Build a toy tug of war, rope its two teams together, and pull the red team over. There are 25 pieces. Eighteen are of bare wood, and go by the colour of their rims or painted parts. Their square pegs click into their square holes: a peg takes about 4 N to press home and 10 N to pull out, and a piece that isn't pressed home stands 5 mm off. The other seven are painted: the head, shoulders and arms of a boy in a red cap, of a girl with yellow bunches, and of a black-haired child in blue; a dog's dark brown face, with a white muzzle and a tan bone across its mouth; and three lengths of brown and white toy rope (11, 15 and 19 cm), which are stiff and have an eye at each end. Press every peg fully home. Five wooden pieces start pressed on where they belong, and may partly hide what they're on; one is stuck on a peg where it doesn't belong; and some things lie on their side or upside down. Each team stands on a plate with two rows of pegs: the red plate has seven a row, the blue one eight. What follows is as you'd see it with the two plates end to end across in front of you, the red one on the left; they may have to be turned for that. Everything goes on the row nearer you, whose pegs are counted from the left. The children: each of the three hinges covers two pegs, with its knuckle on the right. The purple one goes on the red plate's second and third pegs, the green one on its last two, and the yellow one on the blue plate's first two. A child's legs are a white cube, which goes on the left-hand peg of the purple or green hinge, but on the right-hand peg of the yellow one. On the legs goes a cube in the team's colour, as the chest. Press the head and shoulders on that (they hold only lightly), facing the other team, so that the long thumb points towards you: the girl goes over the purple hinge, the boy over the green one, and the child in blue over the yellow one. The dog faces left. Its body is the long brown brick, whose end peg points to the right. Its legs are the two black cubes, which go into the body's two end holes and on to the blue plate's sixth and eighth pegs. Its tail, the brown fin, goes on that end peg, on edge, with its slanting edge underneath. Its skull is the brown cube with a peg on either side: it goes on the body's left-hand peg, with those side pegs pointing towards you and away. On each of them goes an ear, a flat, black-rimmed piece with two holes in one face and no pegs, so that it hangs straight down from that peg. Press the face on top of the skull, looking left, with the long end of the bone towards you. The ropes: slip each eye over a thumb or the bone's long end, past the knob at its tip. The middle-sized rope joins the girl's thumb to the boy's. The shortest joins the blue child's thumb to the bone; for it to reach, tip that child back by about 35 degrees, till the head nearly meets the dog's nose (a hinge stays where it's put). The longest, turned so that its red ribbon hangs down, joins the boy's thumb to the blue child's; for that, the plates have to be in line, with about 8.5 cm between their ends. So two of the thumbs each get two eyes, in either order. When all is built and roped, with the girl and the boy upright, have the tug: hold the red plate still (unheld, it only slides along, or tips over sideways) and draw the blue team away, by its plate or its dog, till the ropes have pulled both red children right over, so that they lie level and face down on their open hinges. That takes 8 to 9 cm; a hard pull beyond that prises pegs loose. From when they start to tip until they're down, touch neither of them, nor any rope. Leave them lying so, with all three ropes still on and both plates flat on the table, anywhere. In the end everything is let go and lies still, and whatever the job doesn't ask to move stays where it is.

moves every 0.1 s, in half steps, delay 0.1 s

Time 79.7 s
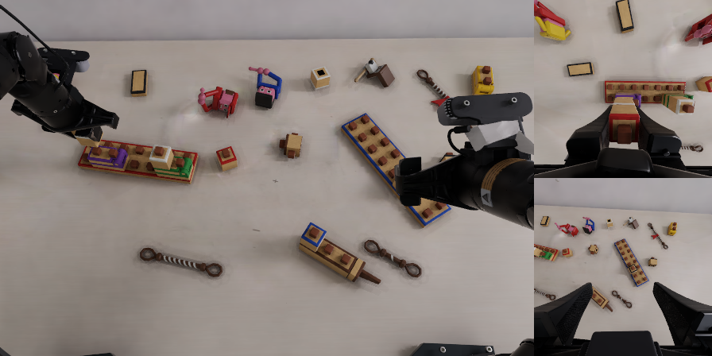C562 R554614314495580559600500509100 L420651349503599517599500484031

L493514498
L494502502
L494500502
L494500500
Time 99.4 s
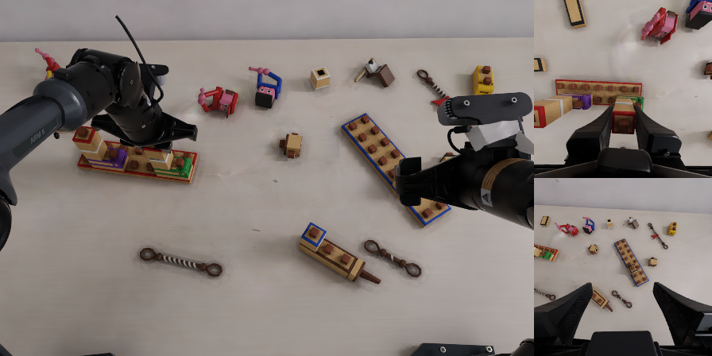C562 R554614314495580559600500509100 L451652346502598518599501488031

L491548469480500505490
L491548467480500505490
L491548467480500505490
L491548467480500505490
L496528482488500502490
L501512496498500501490
L501504502500500500490
L502500506502500499490
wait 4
R496510514492490488490 L501502502502500499516
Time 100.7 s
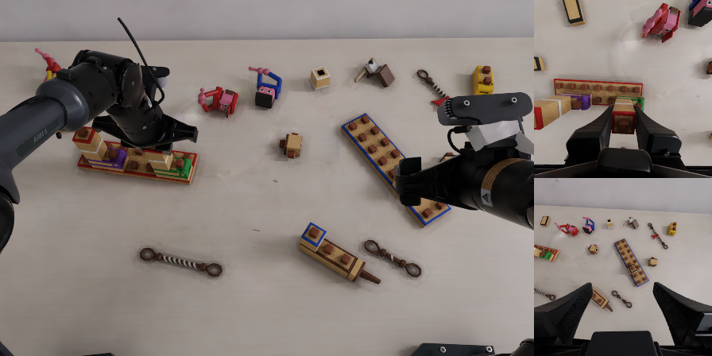C562 R554614314495580559600500509100 L451653346501598518599501488031

R495520527485480475490 L501500502502500499516
R495542553472470467494 L501500502502500499514
R496564569462466462500 L502496506
R503588583451466468500 L501478502502500499500
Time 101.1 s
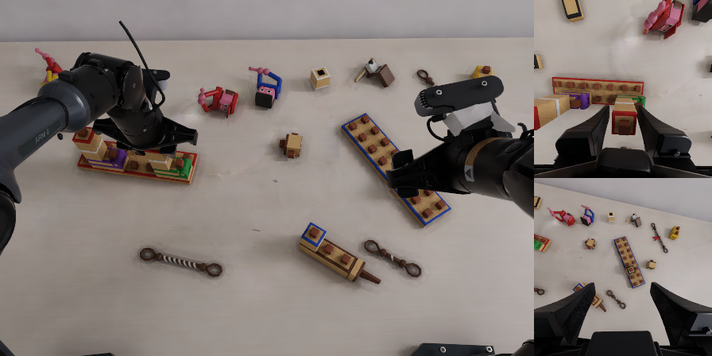C562 R553619322501588548596486523090 L450654345501599516599501488046

R509604592447466474500 L500462494498500501500
R518614589449470486500 L502442499502500499500
R524620583449472494500 L504424511509500497500
R529614566456478500500 L498412518526500491500
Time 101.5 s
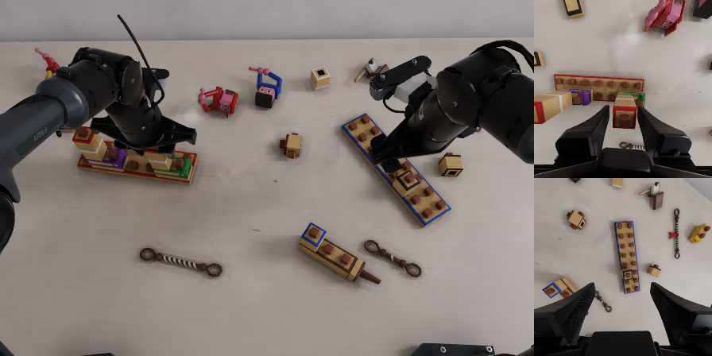C562 R555638338506598521589485544090 L450650344500599514599501488046

R530606555461482505500 L489406518542498486500
R526590544473490507500 L473408496551496482500
R522578539482494510500 L459412480555492481500
R514560521488498508500 L456426464552490484500
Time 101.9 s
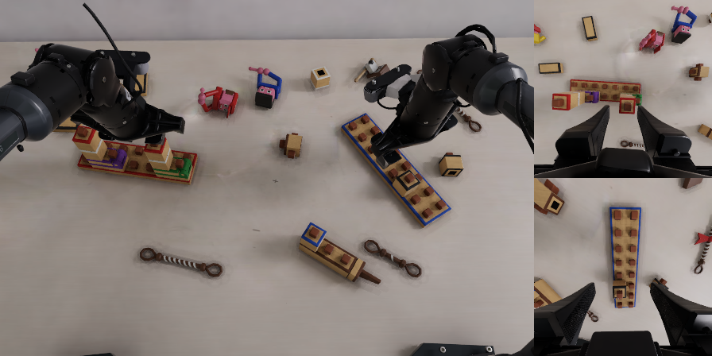C562 R560655346503600503585496552090 L446638342506594534599497490046

R508548506491500505500 L456436458548490486500
R503526501 L465452459538492489500
R500510500 L470462462530492490500
L483470481521494493500
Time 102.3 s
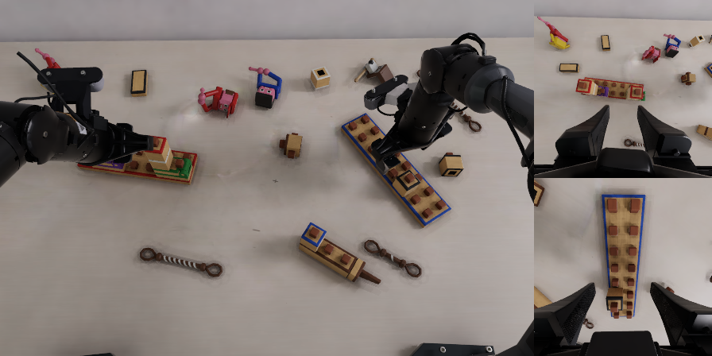C562 R561661347502600499585499553090 L440633333509586551600493494046

L492474496515496495500
L498476507511498496500
L499476509509500497500
L499478509509500497500
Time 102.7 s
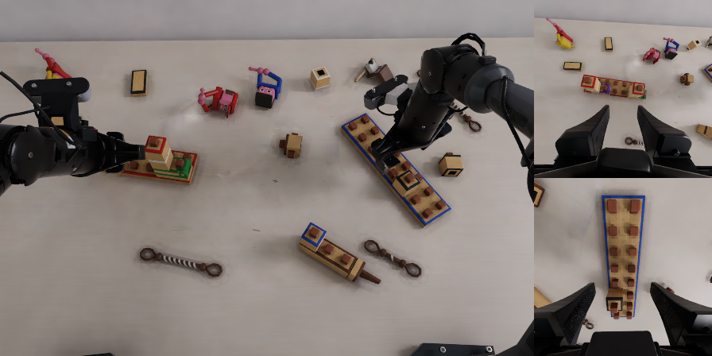C562 R561661347501600499585500552090 L439633332509584553600493495046

L501478508509500497500
L501478508510500499500
L501478508510498499500
L499478509509498497500
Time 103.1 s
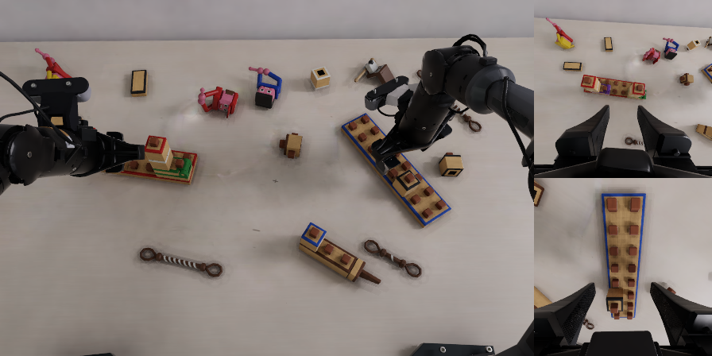C562 R561661347501600499585500552090 L439633332509584553600492495046

L499478509509498497500
L499478509510500499500
L501478508510500499500
L501478508510500499500
R501514508504502501500 L498478507509500497500
R499528515508502499500 L498478507509500497500
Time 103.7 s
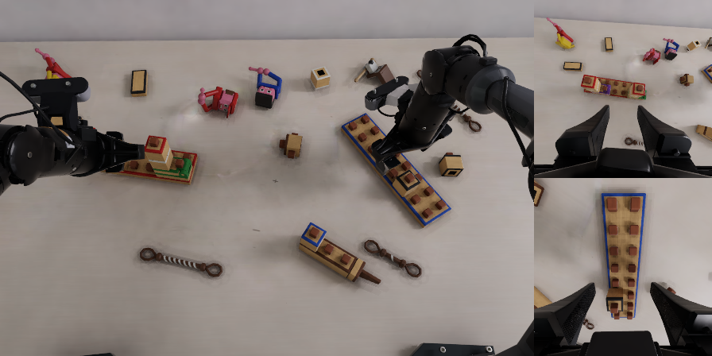C562 R561662347501600499585500552090 L439633332509584553600492496046

R499544511506502500500 L501478508510500499500
R501554502 L501478508510500499500
R502552493496502499500 L499478509510498499500
R503544490493502498500 L499478509508498497500
